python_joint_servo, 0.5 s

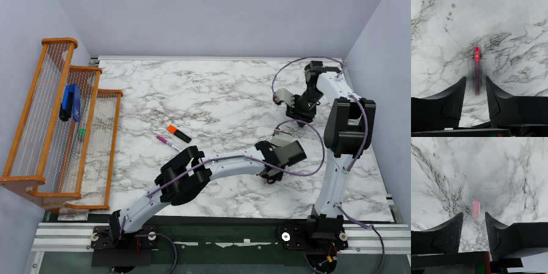R joints -3 127 103 -64 -11 -83, 428 -327 28, 1 20 -98, 98 -18 -2, 46. L joints -70 135 111 -42 -19 -46, 216 -181 19, 44 -23 -87, -35 -94 7, 38. Camera -165 39 951, 49 0 -87, 0 -100 0
right.servo_j([-0.059, 2.210, 1.792, -1.119, -0.196, -1.447])
right.gripper.move(0.046)
left.servo_j([-1.227, 2.361, 1.934, -0.739, -0.335, -0.805])
left.gripper.move(0.038)

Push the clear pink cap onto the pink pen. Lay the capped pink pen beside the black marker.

right.servo_j([-0.053, 2.217, 1.734, -1.035, -0.170, -1.433])
left.servo_j([-1.228, 2.339, 1.867, -0.661, -0.333, -0.806])
left.gripper.move(0.039)
